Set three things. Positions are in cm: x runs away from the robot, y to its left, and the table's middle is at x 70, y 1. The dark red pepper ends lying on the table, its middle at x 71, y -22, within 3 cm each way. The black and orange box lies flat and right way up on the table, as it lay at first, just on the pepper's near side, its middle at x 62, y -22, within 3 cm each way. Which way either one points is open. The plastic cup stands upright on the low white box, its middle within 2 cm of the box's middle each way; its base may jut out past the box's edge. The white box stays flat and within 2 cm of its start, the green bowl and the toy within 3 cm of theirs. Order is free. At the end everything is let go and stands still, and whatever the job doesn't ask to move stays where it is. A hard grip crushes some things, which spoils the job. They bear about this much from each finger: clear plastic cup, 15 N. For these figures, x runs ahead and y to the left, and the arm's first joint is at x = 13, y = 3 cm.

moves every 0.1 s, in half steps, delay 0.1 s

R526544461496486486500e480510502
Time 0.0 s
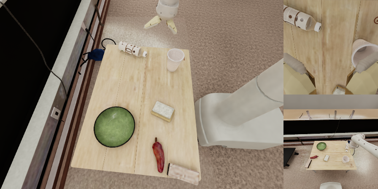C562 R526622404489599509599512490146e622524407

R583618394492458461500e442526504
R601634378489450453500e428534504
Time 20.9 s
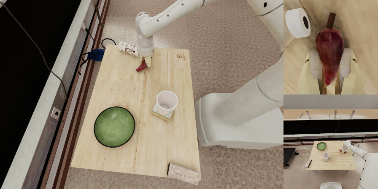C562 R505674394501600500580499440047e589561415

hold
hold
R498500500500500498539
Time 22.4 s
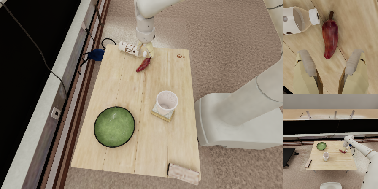C562 R505649394501600501580499440084e594549412

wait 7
R494494481500496500500e493494493
R480482426500478502500e473480473
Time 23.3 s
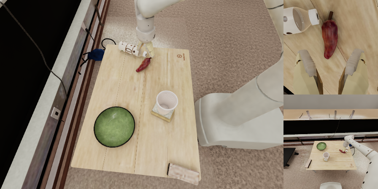C562 R505648394502600500580499440084e594548412

R467464347498456502500e445462444
R467450278498436502500e426444416
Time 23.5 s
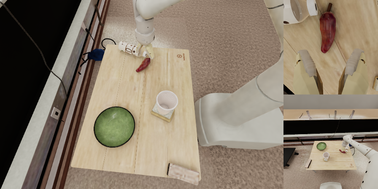C562 R503646385501600500586499448084e591546409

R484440232500422502500e417432391
R514436209500412502500e421424372
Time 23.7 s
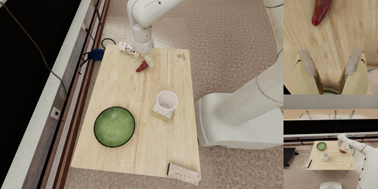C562 R502641361501600499596499470084e584540400

R547436205500408502500e434420362
R580440223502410502500e452422360
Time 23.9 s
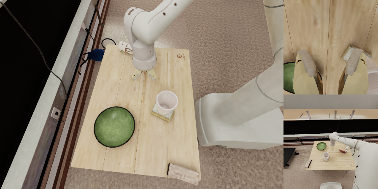C562 R505635332501600499600499502084e577533388

R604446257502414502500e471428368
R612456298502422504500e487436383
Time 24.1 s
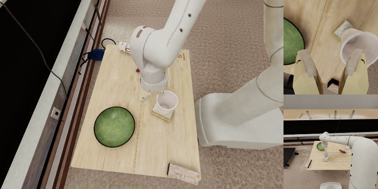C562 R516629306501600499595499532084e572525374

R605466345502434504500e497448404
R586474392504450502500e502462427
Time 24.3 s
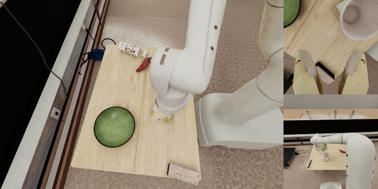C562 R528626288501600500583499556084e571519364

R554484440502472502500e503478455
R521494475500488502500e502490482
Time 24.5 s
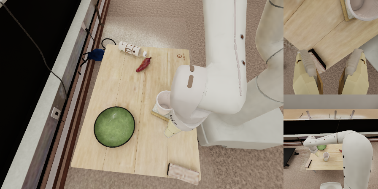C562 R536623279500600501574499568084e571516358

R506500495
hold
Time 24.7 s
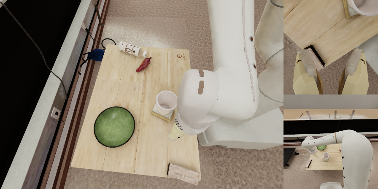C562 R537623278500600501572499570084e572515356

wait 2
R497524474500492500500e473514479
R499580416502472500500e422550428
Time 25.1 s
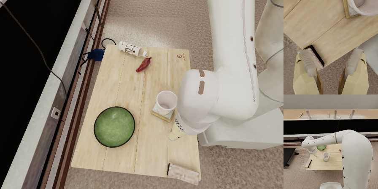C562 R537623277499600501571500570084e570516355

R515646349502450498500e374596365
R547690312502438496500e365626322
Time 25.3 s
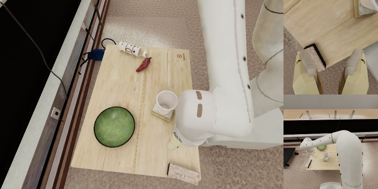C562 R536632267498600501562500579084e563522347

R571686325502442496500e393628319
R565634384502460496500e439594368
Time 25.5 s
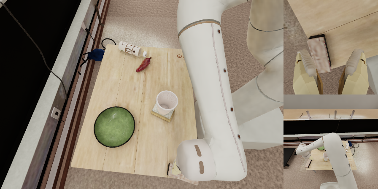C562 R541651250498600501544500590084e550533331

R537562452502482498500e475544440
R509516489
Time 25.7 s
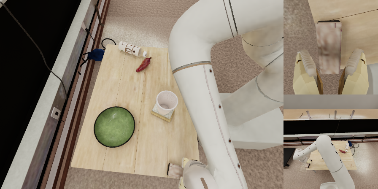C562 R547662240499600501533499594084e545541319

hold
hold
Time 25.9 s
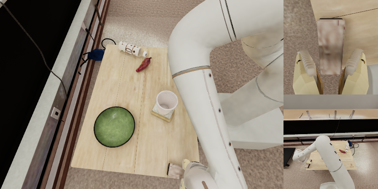C562 R547663240499600502532499595084e544542318

hold
R500510500500500500506
R500518498500500500506
R502520498
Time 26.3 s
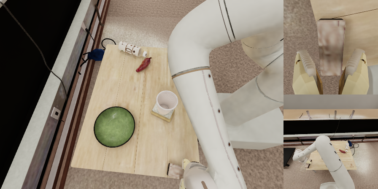C562 R547664240499600502532499595087e544543318

R500518500
R498516502
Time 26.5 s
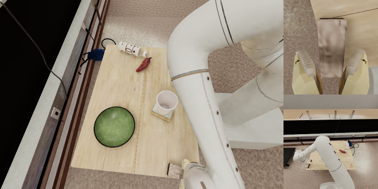C562 R548665239499600501532499595089e544544317

R498516502
R500516502
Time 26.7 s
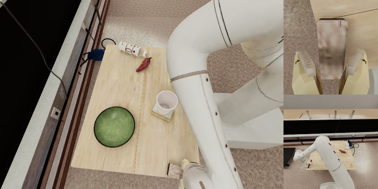C562 R547667239499600501532499595089e543545317

R500514502
R500512502
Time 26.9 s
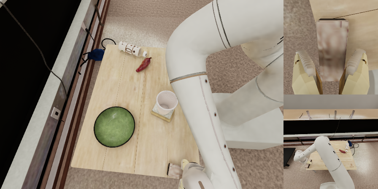C562 R548668239499600501532499595089e543545316

R500512502
R500512502
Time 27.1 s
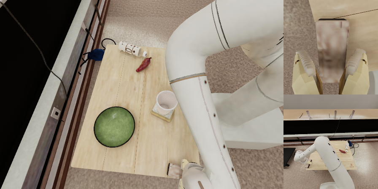C562 R548669239499600501532499595089e543546316

R498512502
R498512502
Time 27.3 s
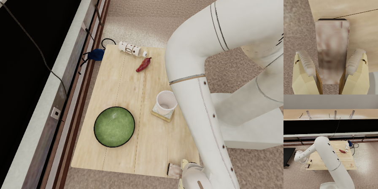C562 R548670239499600501532499595089e542546315

R498512502
R500512500
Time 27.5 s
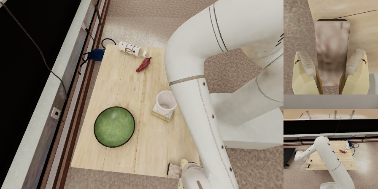C562 R548671239499600501532499595089e542547315

R500512500
R500512500
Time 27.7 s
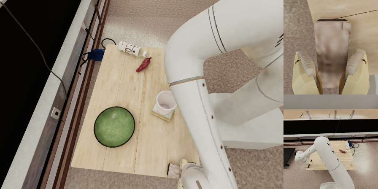C562 R548672239499600501532499595089e542548315

R498510502
R498506502
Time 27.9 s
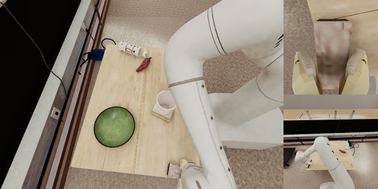C562 R548673239499600501532499595089e542548314

hold
hold
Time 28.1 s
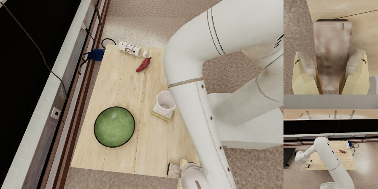C562 R548673239499600502532499595089e542548314

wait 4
R500500500500500500460
R500500500500500500460
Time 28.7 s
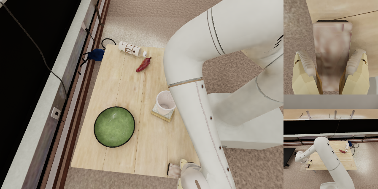C562 R547673239499600502532499595083e542548314

R500500500500500500460
R500500500500500500460
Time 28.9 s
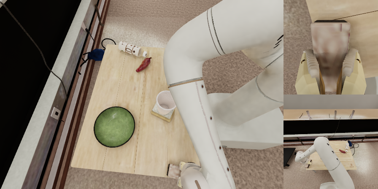C562 R547673239499600502532499595064e542548314

R500500500500500500460
R500500500500500500460
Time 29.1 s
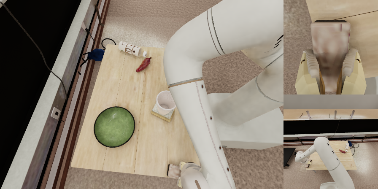C562 R547673239499600502532499595064e542548314

R500486500
R500472500
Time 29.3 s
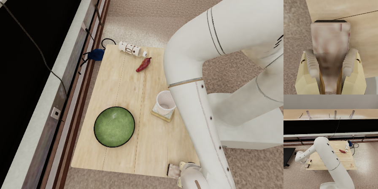C562 R547673239499600502532499595064e542548314

R500450500
R500436500
